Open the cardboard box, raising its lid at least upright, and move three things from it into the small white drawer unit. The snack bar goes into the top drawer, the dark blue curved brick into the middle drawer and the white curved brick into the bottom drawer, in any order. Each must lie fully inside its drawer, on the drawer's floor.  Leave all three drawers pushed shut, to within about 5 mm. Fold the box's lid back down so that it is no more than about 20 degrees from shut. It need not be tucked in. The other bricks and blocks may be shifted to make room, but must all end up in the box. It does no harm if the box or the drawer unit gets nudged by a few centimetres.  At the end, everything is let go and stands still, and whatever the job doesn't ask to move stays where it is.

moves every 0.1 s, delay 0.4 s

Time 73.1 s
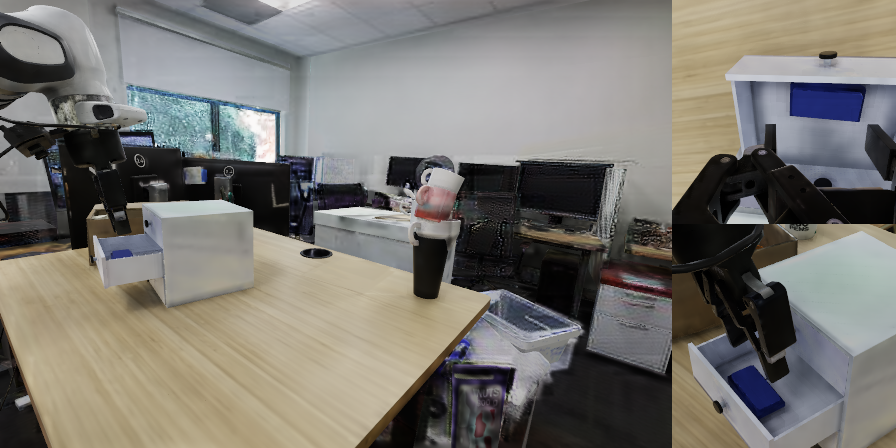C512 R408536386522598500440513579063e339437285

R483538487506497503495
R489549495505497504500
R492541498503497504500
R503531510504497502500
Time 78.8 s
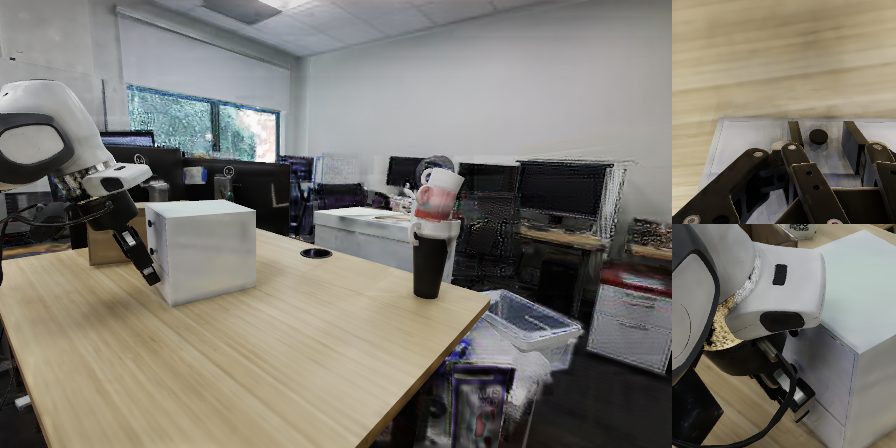C512 R417563394529593524436500576035e350431307

R500498499
R500498499
R500498499
hold
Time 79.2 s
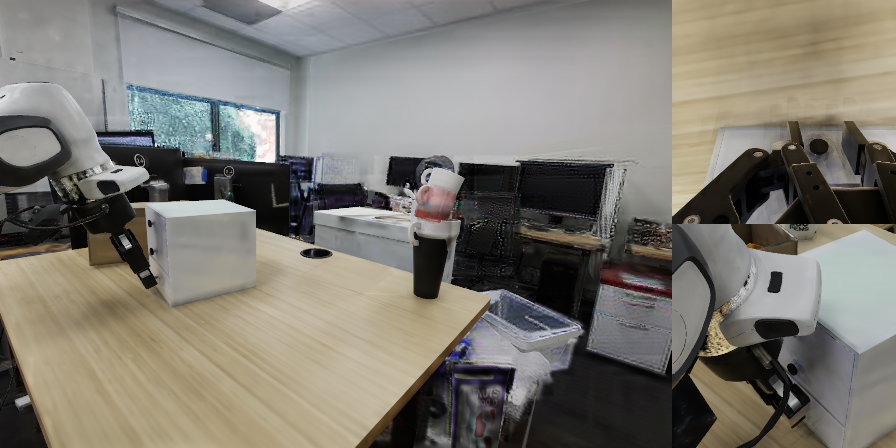C512 R416564393528593523436500577035e350431307

hold
hold
hold
hold
hold
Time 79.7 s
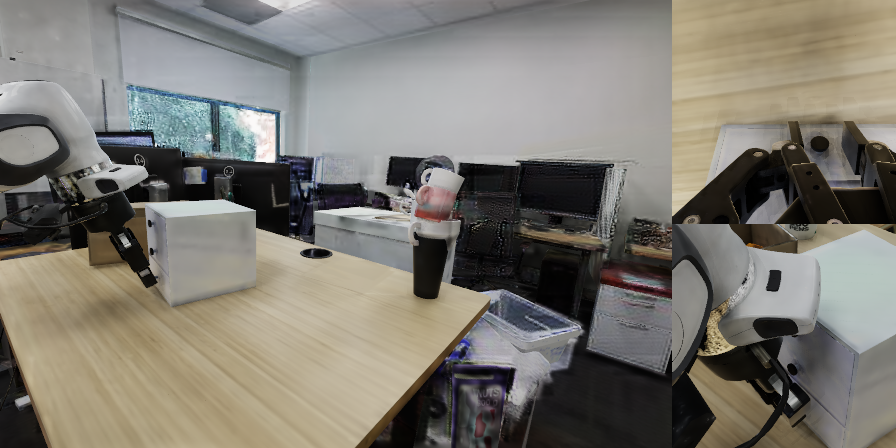C512 R416563393529593524436500577035e349431307

R500501501500500500465
R500501501500500500465
R500501501500500500468
R500501501500500500478
R500501501500500500486
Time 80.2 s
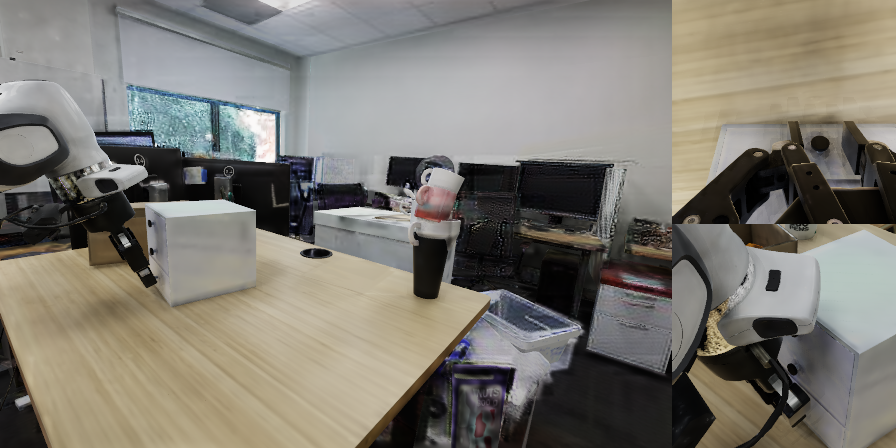C512 R416563393529593524436500577033e349431306

R500501501500500500487
R500501501500500500487
R500501501
R500501501
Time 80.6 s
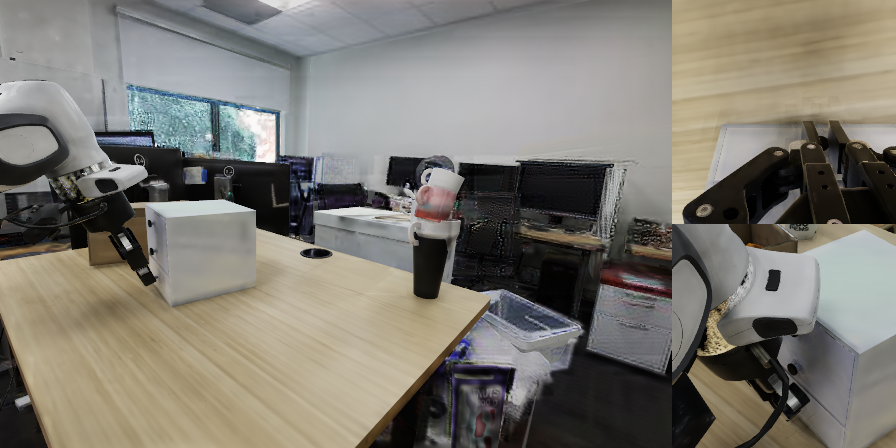C512 R416563393529593524436500577013e349431306

R500501501
R500501501
R489501491497500504490
R478500482494500507490
R469500475492500510490
R465501471492499511490
R466501471493499510490
R473501477495498508490
R477501480495498507490
